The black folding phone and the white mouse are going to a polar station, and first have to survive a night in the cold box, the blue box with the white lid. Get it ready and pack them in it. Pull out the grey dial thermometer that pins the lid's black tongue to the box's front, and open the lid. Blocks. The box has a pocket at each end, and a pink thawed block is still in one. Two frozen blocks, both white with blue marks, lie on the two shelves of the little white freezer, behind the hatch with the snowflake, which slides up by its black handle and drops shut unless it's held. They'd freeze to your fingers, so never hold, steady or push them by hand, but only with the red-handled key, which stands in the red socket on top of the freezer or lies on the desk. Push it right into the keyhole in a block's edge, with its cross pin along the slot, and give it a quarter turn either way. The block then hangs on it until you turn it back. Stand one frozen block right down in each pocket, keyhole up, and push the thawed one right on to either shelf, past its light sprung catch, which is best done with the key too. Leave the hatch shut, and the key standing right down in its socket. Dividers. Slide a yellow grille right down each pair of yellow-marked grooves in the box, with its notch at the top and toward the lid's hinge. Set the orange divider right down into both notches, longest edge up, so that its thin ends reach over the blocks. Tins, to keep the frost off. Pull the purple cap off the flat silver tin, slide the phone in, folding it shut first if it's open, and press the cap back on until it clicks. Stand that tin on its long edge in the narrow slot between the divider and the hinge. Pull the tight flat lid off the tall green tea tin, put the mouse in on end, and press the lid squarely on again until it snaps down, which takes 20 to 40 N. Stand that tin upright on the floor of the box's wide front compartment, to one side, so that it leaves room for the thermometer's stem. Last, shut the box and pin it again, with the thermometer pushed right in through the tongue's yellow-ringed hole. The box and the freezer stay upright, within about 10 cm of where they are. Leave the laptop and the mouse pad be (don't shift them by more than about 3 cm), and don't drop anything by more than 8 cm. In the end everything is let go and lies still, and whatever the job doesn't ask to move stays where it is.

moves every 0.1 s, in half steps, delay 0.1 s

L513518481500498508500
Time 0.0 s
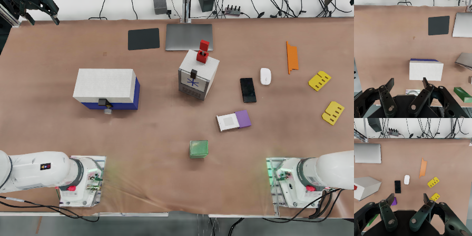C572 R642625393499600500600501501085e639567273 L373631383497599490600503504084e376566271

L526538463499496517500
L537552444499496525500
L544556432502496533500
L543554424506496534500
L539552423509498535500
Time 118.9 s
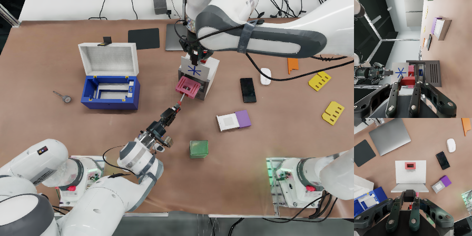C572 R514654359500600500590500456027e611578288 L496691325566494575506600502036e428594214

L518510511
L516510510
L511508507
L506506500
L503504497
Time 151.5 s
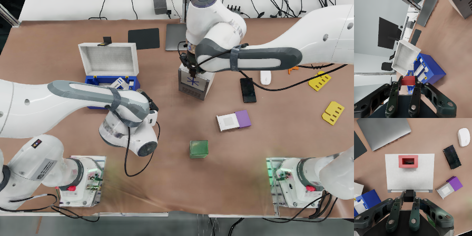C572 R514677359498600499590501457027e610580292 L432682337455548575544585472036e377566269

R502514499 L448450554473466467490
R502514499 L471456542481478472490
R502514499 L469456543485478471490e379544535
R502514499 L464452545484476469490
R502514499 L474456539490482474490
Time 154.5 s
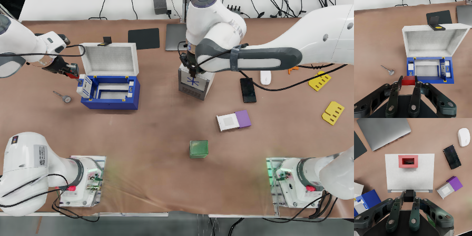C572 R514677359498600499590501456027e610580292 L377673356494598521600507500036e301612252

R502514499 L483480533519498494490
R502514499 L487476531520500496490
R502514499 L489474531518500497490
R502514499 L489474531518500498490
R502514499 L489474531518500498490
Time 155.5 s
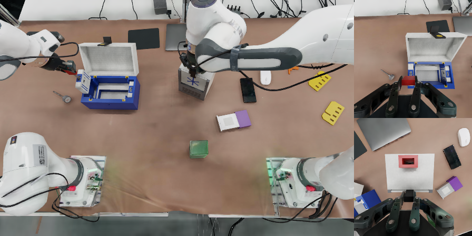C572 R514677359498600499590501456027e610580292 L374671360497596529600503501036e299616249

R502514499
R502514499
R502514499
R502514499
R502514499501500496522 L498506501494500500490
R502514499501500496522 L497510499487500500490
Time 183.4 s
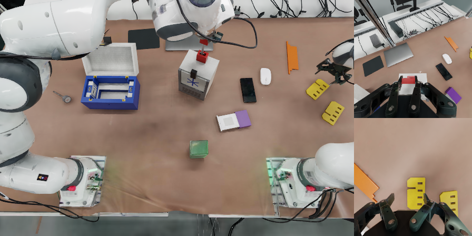C572 R696723373500600499565499424085e656579294 L524650382514588545591506460036e404590304

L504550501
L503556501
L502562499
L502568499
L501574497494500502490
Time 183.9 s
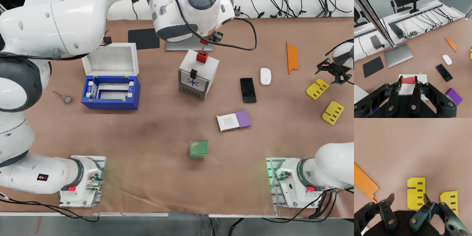C572 R695723373500600499565499424085e656579294 L525650383515587546591506460036e404590304

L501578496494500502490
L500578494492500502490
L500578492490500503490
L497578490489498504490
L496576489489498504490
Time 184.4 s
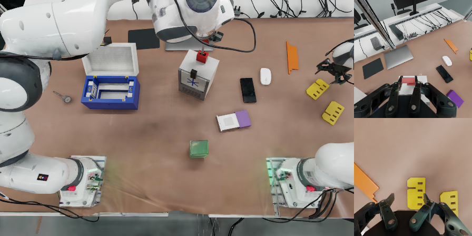C572 R695723373500600499565499424085e656579294 L525650384516586548591506459036e404590304

L496576489489498504490
L496578489489500504490
L496576489489500504490
L496576489489500504490
L496578489489500504490
L496578489489500504490
L496578489489500504490
L496578489489500504490
L496578489489500504490
L500500500500500500490
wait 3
L499498498501500497490
L499496496505500494490
L496494493506498492490
L491492492508498491490
L490496495506498494490
L489500497505498496490
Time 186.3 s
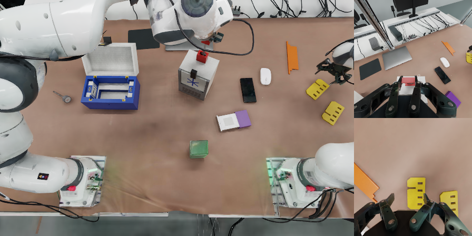C572 R695723374500600499565499424085e656579294 L526650383520585550591502460036e402588304

L491506499
L494510500
L496512501
L499512503
L499508503
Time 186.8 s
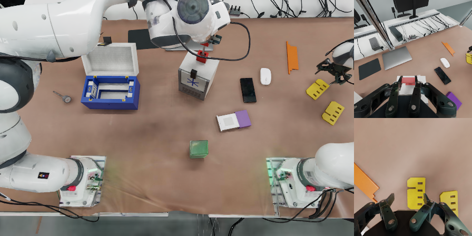C572 R695723374500600499565499424085e656579294 L525652383521584551592502460036e400587303

L499506503
L499504504
L499502504
L499502504
L499502504
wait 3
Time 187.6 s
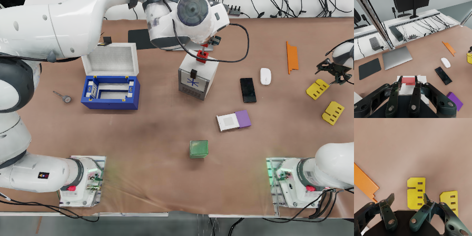C572 R695723374500600499565499424085e656579294 L525653383520584551592502460036e400587303

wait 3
L502508499
L502516499
L502524499
L504526499
L504526499
L504526499
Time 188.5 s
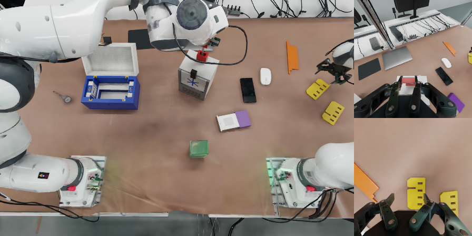C572 R695723373500600499565499424085e656579294 L524655383521583552592502460036e400587303

L504526499
L504528501
L504522501
L504518501
L504512501
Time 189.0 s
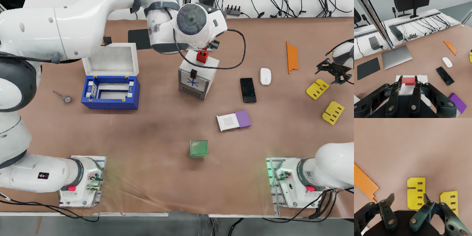C572 R695723373500600499565499424085e656579294 L524658383520583552592502460036e401588304

L504508501
L504508501
L504508501
L504508501
L503506501
L503504501
hold
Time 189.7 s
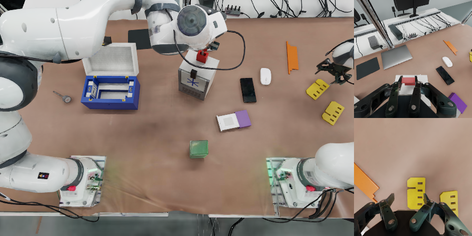C572 R695723373500600499565499424085e656579294 L524660383520583551592502460036e401588304

L503498501
L503498501
L503498501
L503498501
L503496501
L503496501
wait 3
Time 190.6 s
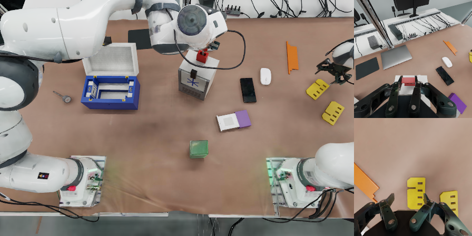C572 R695723373500600499565499424085e656579294 L525660383521583551592502460036e401589304

hold
L498500501501502502520
L498500501501502502520
L498500501501502502520
L498500501501502502513
hold
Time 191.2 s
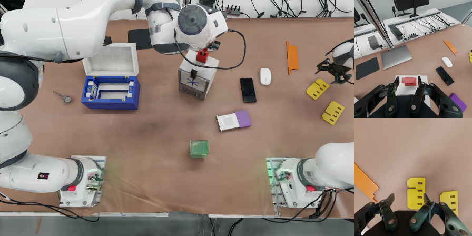C572 R695723373500600499565499424085e656579294 L525659383521583551592502460055e401589304

hold
hold
hold
hold
hold
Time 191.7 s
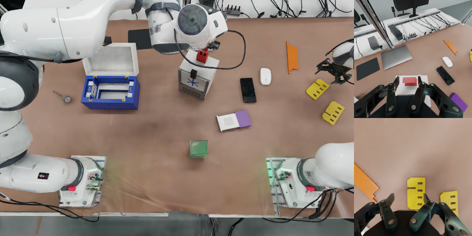C572 R695723373500600499565499424085e656579294 L525659383520583552591503460056e401589304

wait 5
R489504478
R481508460500502500500
R473510448
R477504453
R475494453
R476486457
R477482459
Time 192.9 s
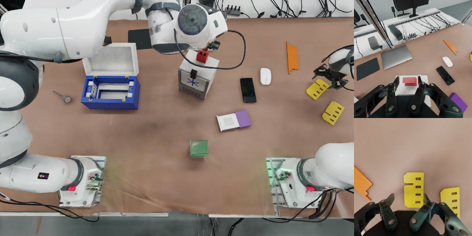C572 R693727368500600498565499424085e656578294 L525659383520583552591503460056e401589304

R477482461
R479482465
R479484467
R482484468
R482484470
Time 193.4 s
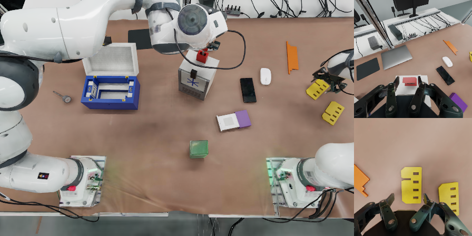C572 R691728363500600499565499424085e655577292 L525659383520583552591503460056e401589304

R483484474
R485482479
R488482483
R490480486
R490482486
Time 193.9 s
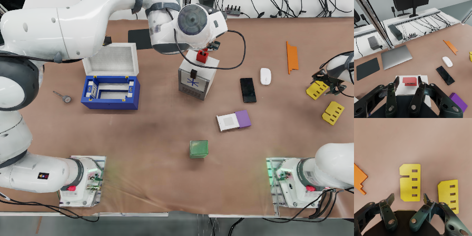C572 R690728361500600499565499424085e655576290 L525660383520583551591503460056e401589304

R490482488
R493486492
R496492495
hold
R504504499
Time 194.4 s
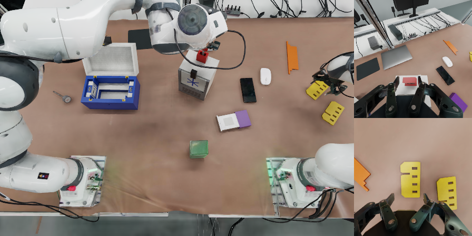C572 R688725360500600500565500424085e653574288 L525660383520583551591503460056e401589304

R506506500
R506506500
R504506501
R503506503
R501506504
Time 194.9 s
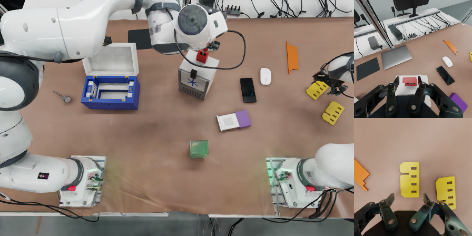C572 R688725359500600499564499423085e653574288 L525660383520583551591503460056e401589304

R501506504
R501506504
R503506503
R503506503
R503524503
R503536503
R504542505
R505544509
R505538509
R504532511
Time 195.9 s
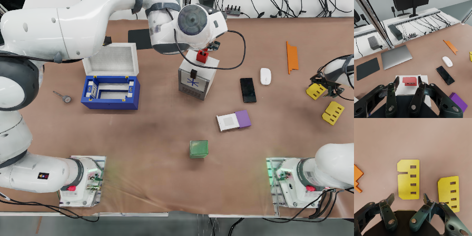C572 R688731358500600498564499424085e655576291 L525660383520583551591503460056e401589304

R504526511
R504520511
R501518510
R501518510
R501516510
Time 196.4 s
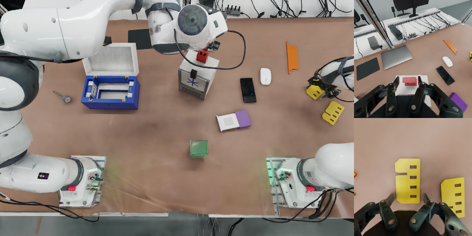C572 R688735358500600498565498424085e656579295 L525660383520583551591503460056e401589304

R501512510
R501508510
R501504510
R499502511
R498500507
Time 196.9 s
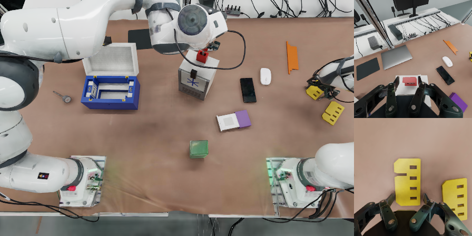C572 R689737359501600498565498424085e656580296 L525660383520583551591503460056e401589304

R497500505
R497500503
R497500503
R496500501
R498500501503500501460
R500500500501500502460
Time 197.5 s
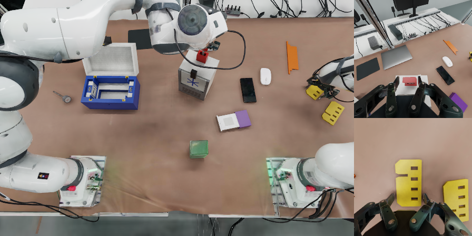C572 R689737360501600499565499424085e656580296 L525660383520583551591503460056e401589304

R499500498500500500460
R500500500500500500460
R500500500500500500460
R500498500500500500460
hold
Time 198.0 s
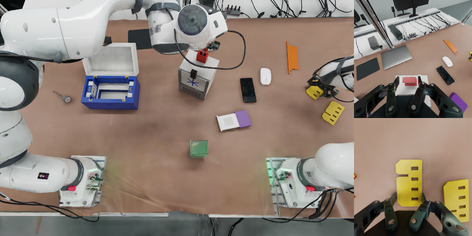C572 R689737360500600499565499424072e656580296 L525660383520583551591503460056e401588304

R497466499 L491466478
R497432497 L483434457
R472418490502496506490 L482424443495496497500
R444406480501494510490 L477428434491492497500
R424406471502492512490 L480442435489492497500
R408418459502490514490 L489470438482490495500
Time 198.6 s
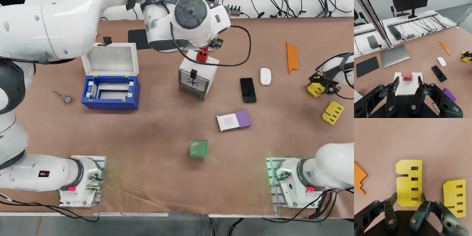C572 R686730362498600501566502425072e655577292 L525649375523584549592498460056e398585301

R403430450503488516490 L499490442476488491500
R402440447503488516490 L508504445471486488500
R431452452501490510490 L507508460478488490500
R431452454501490510490 L511508461476488491500
R426452456502490514490 L516508455474486489500
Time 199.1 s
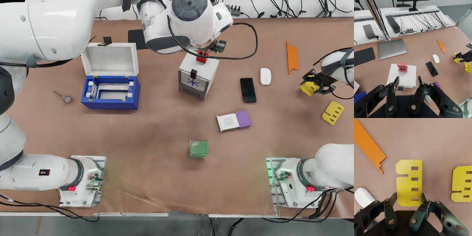C572 R670722359489599502570510430072e649571282 L527647366525588540593488466056e397582298

R413448456503488516490 L521508447469486489500
R433454460504492511490 L519506461476490491500
R429452459504490511490 L521506460474490489500
R421450460505488515490 L524506457469488489500
R407448458505486517490 L528506449464488486500
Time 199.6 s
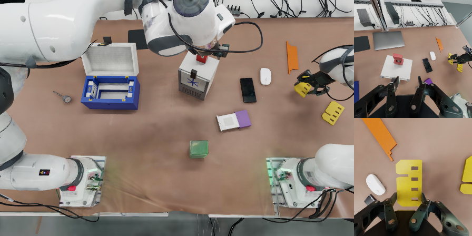C572 R657718356480598504573518434072e645568276 L529648358528591530595480475056e397582298

R428454464504488513490 L524504463472490490500e507510510
R426454462506488513490 L526502463472490490500e508512512
R421454462507486517490 L529500460469488489500
R410452459508484520490 L536500453467488487500
R430458463507488515490 L534498462472490490500
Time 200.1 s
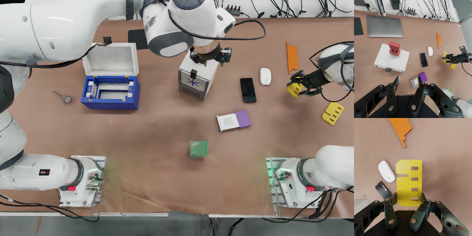C572 R643713353469595505576528441072e641566270 L532649349531593518595471485056e397583299

R427456462507486515490 L539504463471492488500
R419456462507484517490 L542510460469490489500
R406454460508482520490 L548516452465488488500
R429460466507486517490 L544512461472492490500
R426458464507484517490 L549532476479496492500
